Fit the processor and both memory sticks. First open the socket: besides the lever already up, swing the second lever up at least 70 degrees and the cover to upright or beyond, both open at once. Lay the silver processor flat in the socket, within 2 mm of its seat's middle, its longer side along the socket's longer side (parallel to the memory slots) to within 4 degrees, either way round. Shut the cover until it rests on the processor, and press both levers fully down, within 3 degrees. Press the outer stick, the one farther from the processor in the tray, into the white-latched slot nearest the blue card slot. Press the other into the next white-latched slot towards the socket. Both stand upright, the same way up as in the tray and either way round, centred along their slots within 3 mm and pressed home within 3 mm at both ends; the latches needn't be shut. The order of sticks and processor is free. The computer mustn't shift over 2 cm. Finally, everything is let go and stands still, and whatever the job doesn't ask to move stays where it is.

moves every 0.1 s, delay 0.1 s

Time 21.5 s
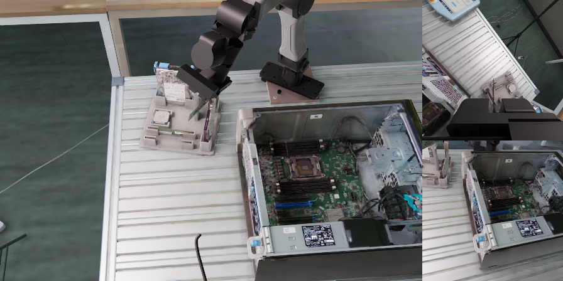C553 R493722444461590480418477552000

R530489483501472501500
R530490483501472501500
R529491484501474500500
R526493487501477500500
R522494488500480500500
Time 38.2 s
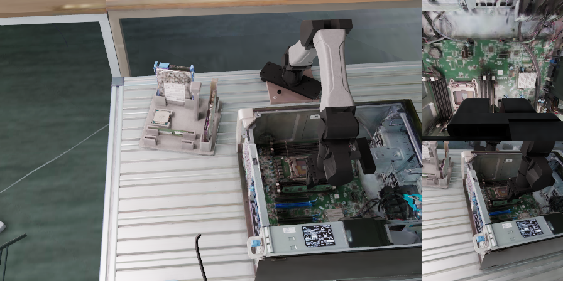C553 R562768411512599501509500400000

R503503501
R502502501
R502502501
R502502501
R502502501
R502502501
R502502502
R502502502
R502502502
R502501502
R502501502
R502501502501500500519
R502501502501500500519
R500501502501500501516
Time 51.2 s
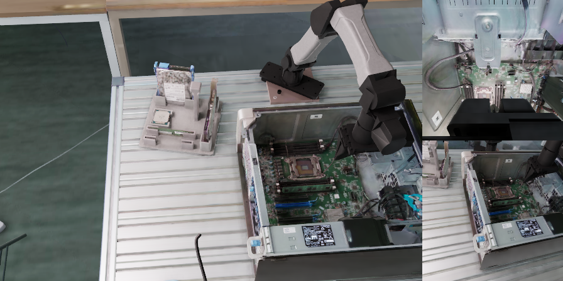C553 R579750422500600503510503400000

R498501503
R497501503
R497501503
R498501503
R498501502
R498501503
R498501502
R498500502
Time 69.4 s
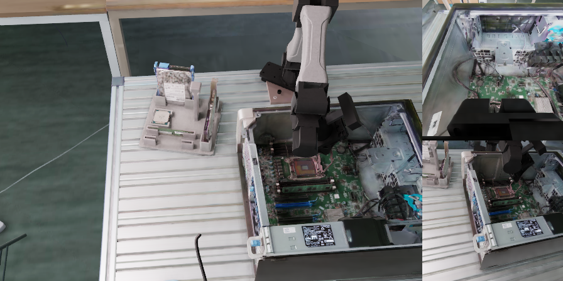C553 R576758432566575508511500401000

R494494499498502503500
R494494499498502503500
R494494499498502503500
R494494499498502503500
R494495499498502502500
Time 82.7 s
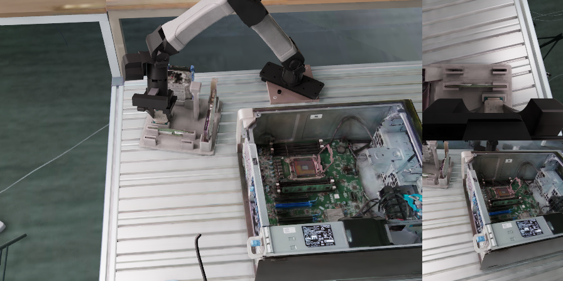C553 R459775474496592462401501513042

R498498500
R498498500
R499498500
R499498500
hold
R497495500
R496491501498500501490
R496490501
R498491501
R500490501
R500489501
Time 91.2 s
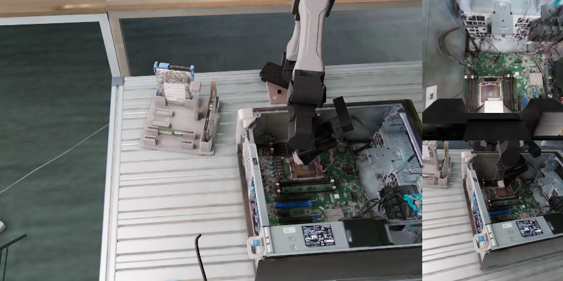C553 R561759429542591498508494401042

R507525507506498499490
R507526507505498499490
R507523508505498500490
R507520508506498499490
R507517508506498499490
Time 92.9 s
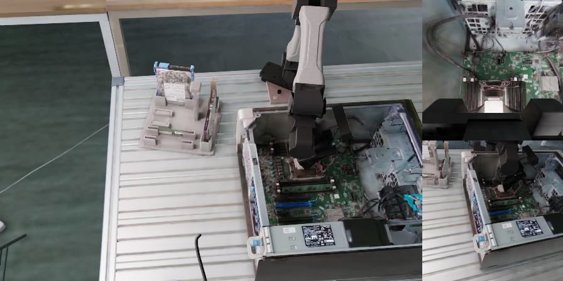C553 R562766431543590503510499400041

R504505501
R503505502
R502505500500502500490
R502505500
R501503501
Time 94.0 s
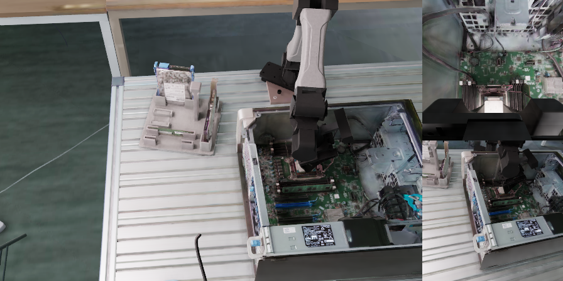C553 R564770431542591502508498400041

R501504501
R500504501
R500504501
R500503501
R500502501
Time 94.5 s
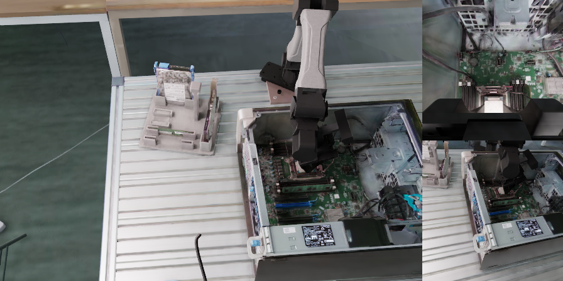C553 R564771431542591502508498400041

R500502501
hold
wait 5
R500500500501500500520
R500500500501500500520
R500500499500500500515
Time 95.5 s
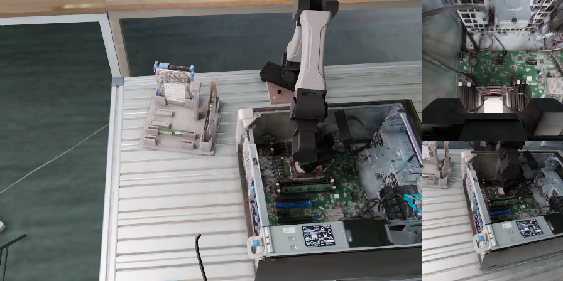C553 R564771431542590502507499400054

R500498499
R500498499
R500498499
R500498499
R500498498
R498494497
R496490495
R496487493
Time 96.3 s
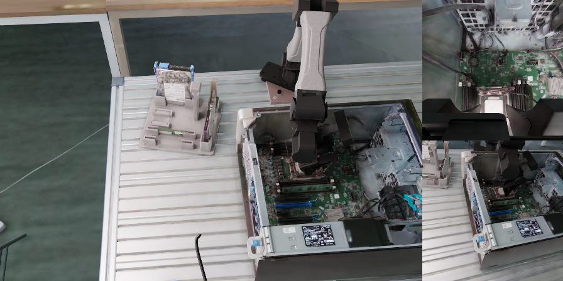C553 R564771432543590503507500400059

R496486492497500500500
R496486495
R497484498
R497481498498500500500
R497478496
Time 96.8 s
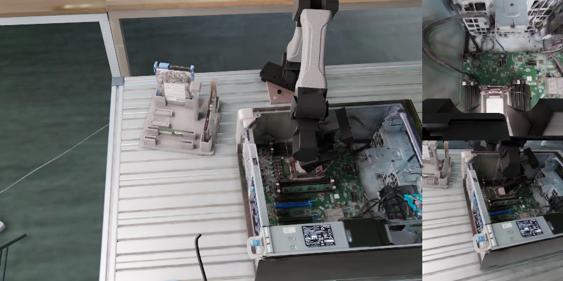C553 R564768432543590506507503400059

R497480493495500501500
R497484493495500501500
R496486494495500501500
R496486494495500501500
R496486494495500501500
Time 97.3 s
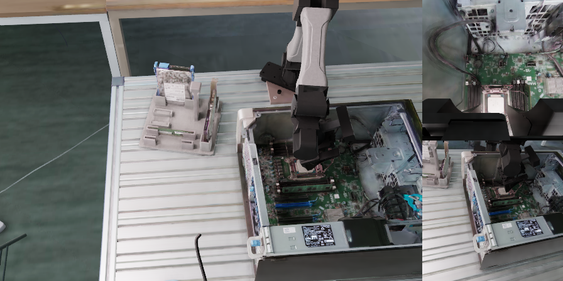C553 R564767433543590507507504400059

R496486493495500501500
R497489494495500501500
R498494496
R498498499
hold
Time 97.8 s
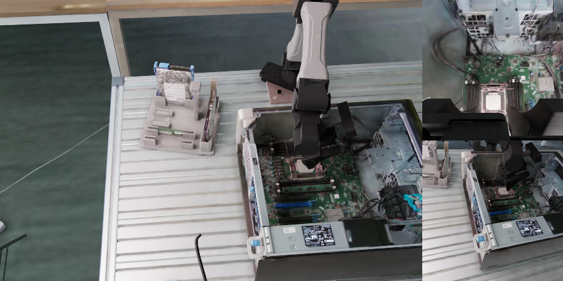C553 R564763431542591503507499400059

hold
R501507499
R503512498499498499500
R504515500
R504518504
R504521508503499499500
R503522509504499499500
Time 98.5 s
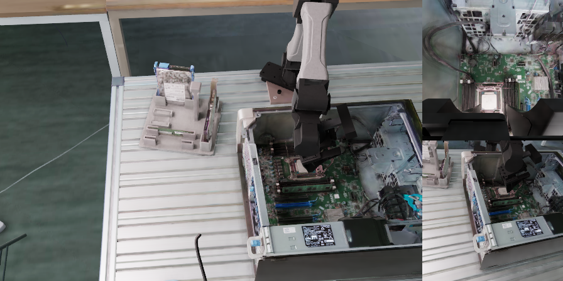C553 R564764428542591499508495400059

R503520511505499499500
R502519510505500499500
R501521509505500499500
R500522510505500498500
R501520511506500498500
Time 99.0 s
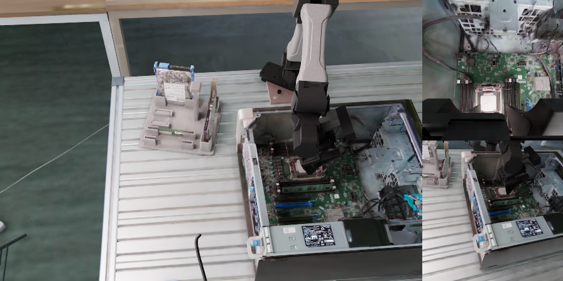C553 R564766428542591497508493401059

R502519511506500498500
R502518511506500498500
R502518511506500498500
R502518511506500498500
R502518510506500498500
R502515509505500499500
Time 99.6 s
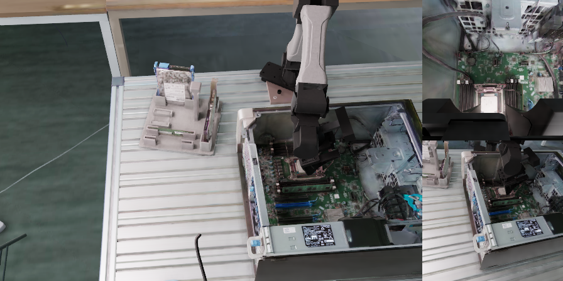C553 R564768429542591499509495401059

R501508504
R501502501
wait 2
R500501500
R500502500
R500501500501500500494
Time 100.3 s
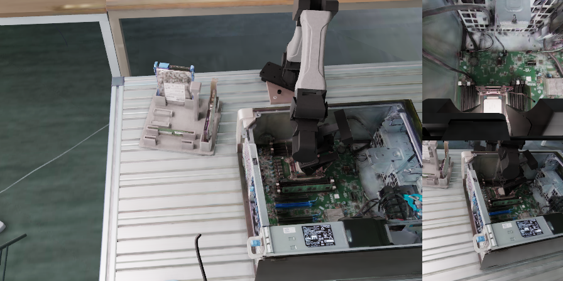C553 R564771431542591502509498400059

R500501501501500500494
R500500501501500500488
R500499500500500500488
R500499500500500500494
R500499500500500500488
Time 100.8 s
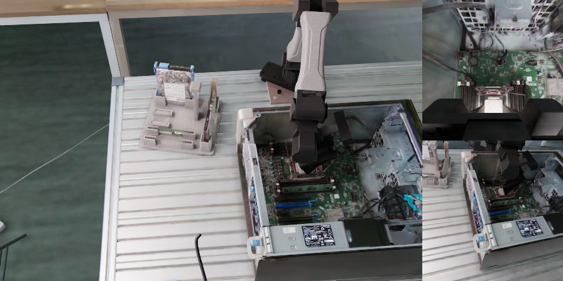C553 R564771431543590502509498400042

R500499500500500500494
R500499500500500500488
R500499499500500500494
R500499499500500500494
R500499499499500500494
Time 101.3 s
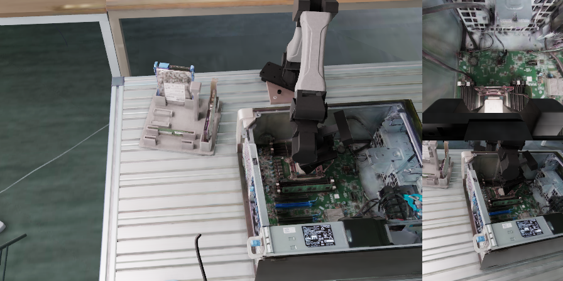C553 R564771431543590502509498400040

R500499499499500500504
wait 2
R500497500
R500495500
R498495499
R496495498498501500500
R497495497
R498495497
R498496498
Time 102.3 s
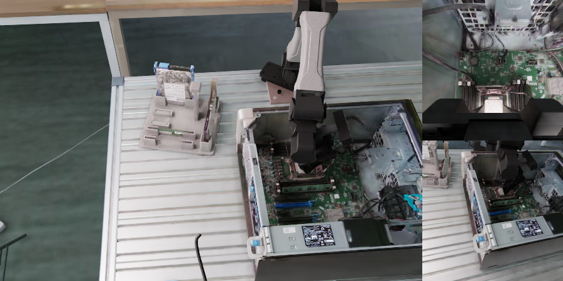C553 R564771431543590503508499400040

R498496498
R498496499
R498496499
R498496499
R498496499
R498497499
R499498500
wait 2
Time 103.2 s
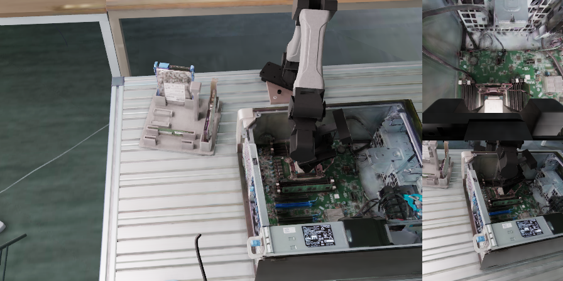C553 R563770431543590501508497400040

hold
hold
R502501501
R503501501
R503502501501499500500
R503504501
R502503500
R502503500
R502503500
R502503500
R502503500
R502503500
R501503500
R501503500
R501503500
R501503500
R501503500
R501503500
R501502500
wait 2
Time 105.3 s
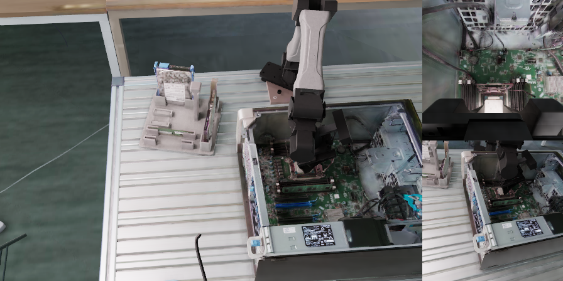C553 R563771431543590502508498400040

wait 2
R501500499
R502500499
R502500499
hold
R500501499
R500502499
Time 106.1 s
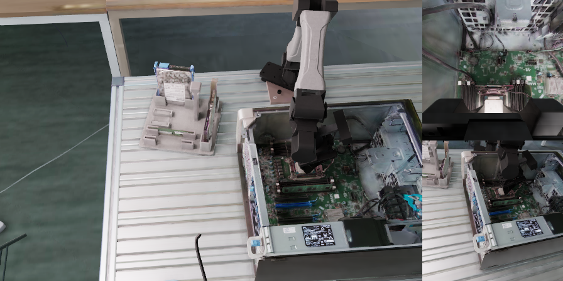C553 R564771431543590502509498400040

hold
hold
hold
hold
R500500501
R500500502501500500500
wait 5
R500500502
hold
hold
R500500501501500500521
R500500501501500500521
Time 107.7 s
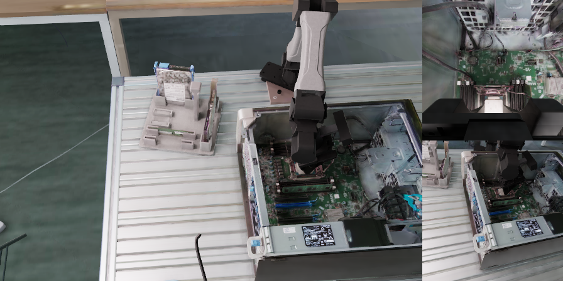C553 R564771431543590502509498400043

R500500500500500500514
hold
hold
hold
hold
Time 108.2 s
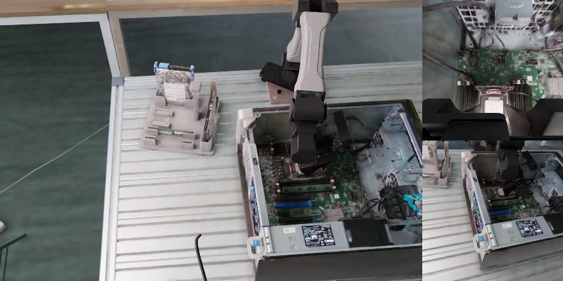C553 R564772431543590503509499400060

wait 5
R500498500
R500496500
R500496500
R500496499
R500497499499500500495
R500497499499500500495
R500496499499500500490
R500497499499500500490
R500497499499500500495
R500497499499500500490
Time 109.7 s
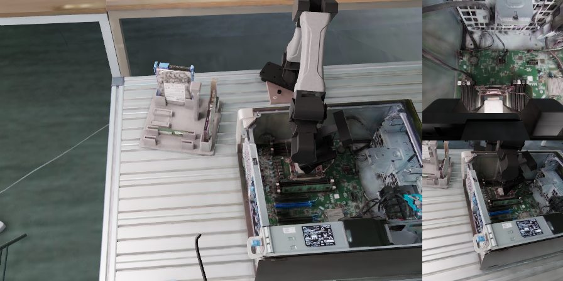C553 R564772431543590503509499400043

R500497499499500500490
R500497499499500500490
R500497499499500500490
R500497499499500500495
R500497499499500500495
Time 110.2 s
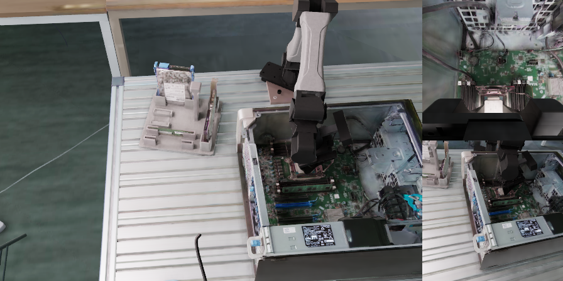C553 R564772431543590503509499400041

R500498499499500500495
R500499499500500500505
hold
hold
hold
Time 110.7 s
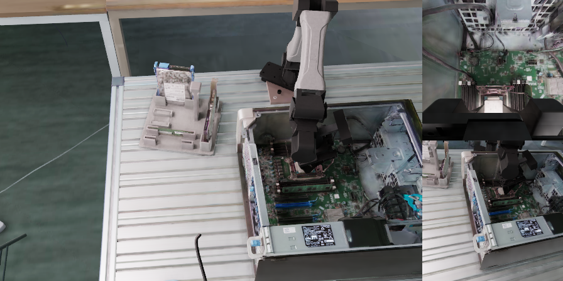C553 R564771431543590502509498400041

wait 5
R500502501
R501503502501501500500
R501503502
R501503502
R500503502
R500503502
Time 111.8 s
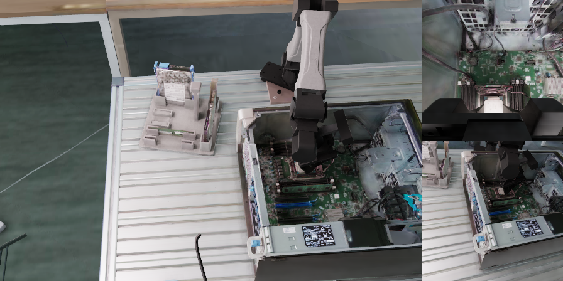C553 R564771431543590502508498400041

R500503502
R500503502
R500503503
R500503503
R500503503
R500503503
R500503503
R500502502
R500502502
R500502501
R500502501
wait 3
R500501499
hold
R500502499
hold
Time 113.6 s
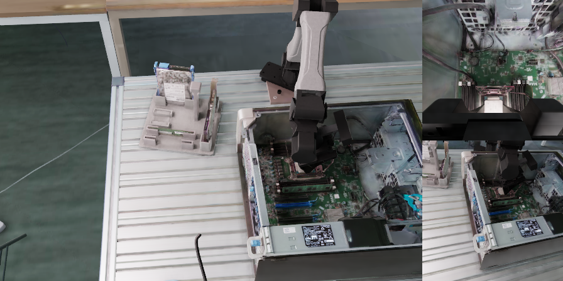C553 R564771431543590503508499400041

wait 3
R500499498
R500499497
R500499497
R500499497
R500499497
R500498497
R500498497
R500498497
R500499497
R500499498
R500498498
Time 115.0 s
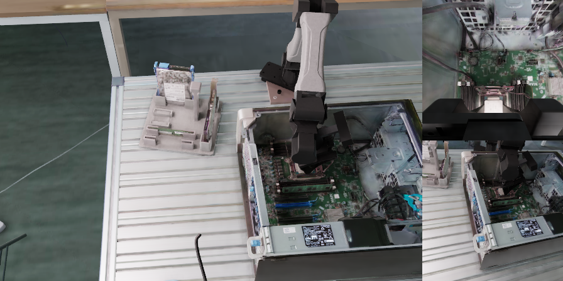C553 R564772431543590503508500400041

R500499499
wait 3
R499499500499500500520
R499499500499500500520
R500499500499500500513
hold
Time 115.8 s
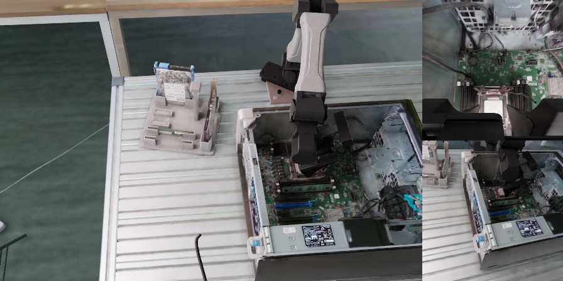C553 R564772431543590503508499400062

hold
hold
hold
hold
hold
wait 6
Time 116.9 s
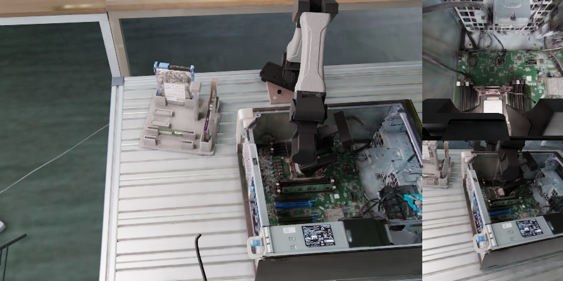C553 R564772430543590502508499400060

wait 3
R500498501
R501496503
R501493502500499501500
R501492502499499501500
R497484501500499501500
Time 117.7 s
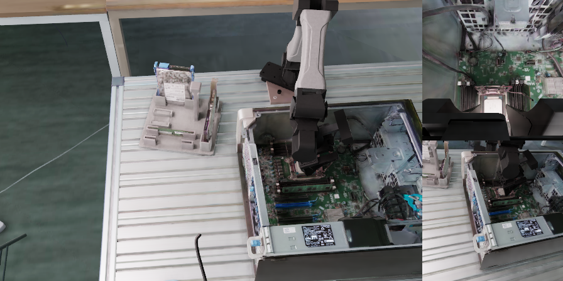C553 R564770430542591501508497400060

R493476502502499501500
R491464498501502502460
R491453488497503503460
R494455487495510505460
R498462487495516507477
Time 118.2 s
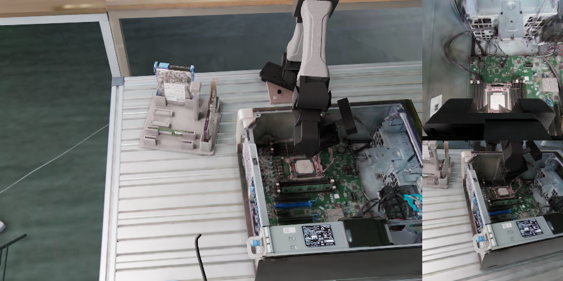C553 R564759433542591505508502400014

R501472493499522508500
R504477496502525507500
R505481497502527507500
R505482496502528506500
R508485496502528506500
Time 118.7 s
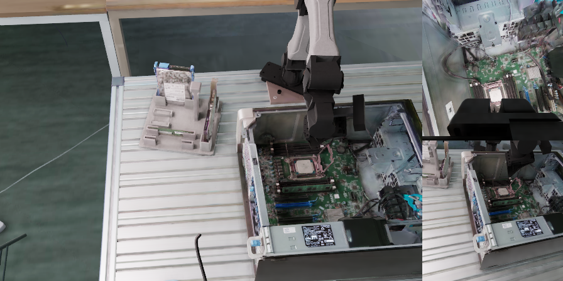C553 R565751432534594495483501402000

R510487495502528505500
R511490495502528505500
R512491495501529504500
R512492495501529504500
R513492496501529504500
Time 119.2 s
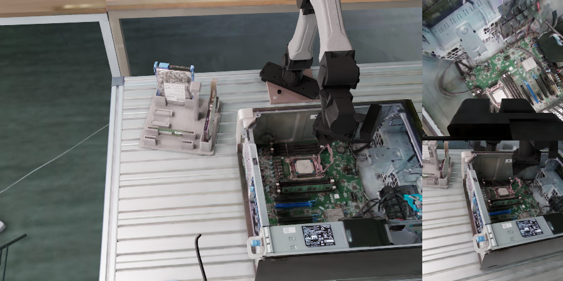C553 R571749432525596490453503412000

R513493496501529504500
R514493495501529503500
R513493495501529503500
R514494495502529504500
R514497495502529504500
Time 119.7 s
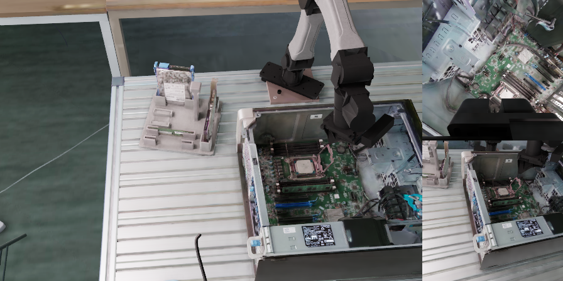C553 R576748434517598486427503432000

R515501495503529504500
R509512494503523503500
R505519493502516502500
R501521493502510502500
R499520500504506502500
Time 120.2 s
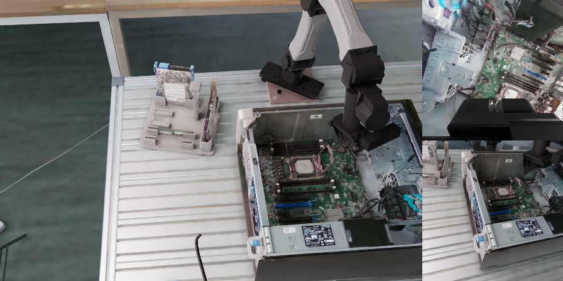C553 R581748431511597480412501453000

R498521502505504503500
R498521501505502502500
R498521500504502502500
R497521501505501502500
R496521501505501502500
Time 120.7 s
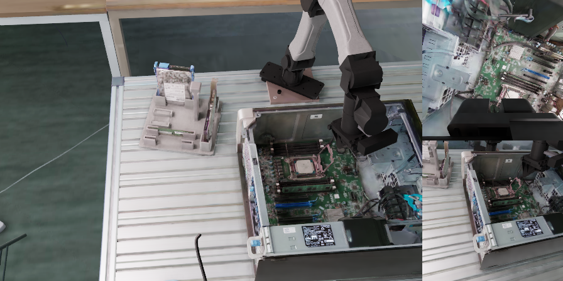C553 R581751431510597480410500456000

R496521501505501502500
R496519501504501502500
R496516501504501502500
R496513501504501502500
R497512500504501502500
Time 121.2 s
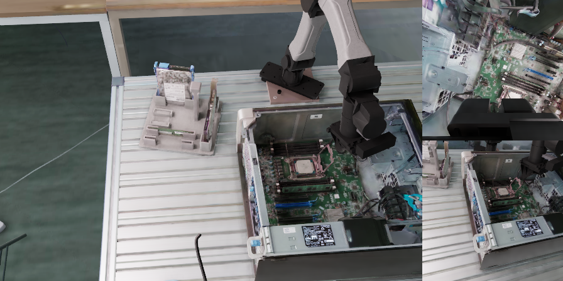C553 R581754431510598481410500456000

R497512500504501502500
R497512500504501502500
R497509500503501502500
R498505500
hold
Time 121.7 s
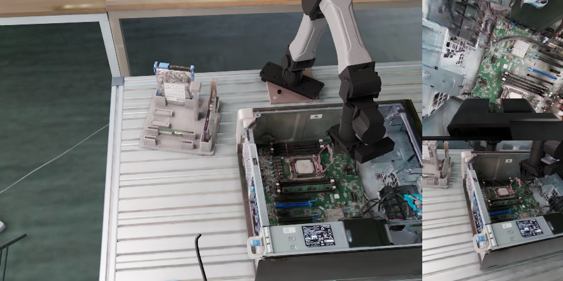C553 R580757432508598484410500456000

hold
hold
R493498499
R486495497501500499500
R479494497
R475492496
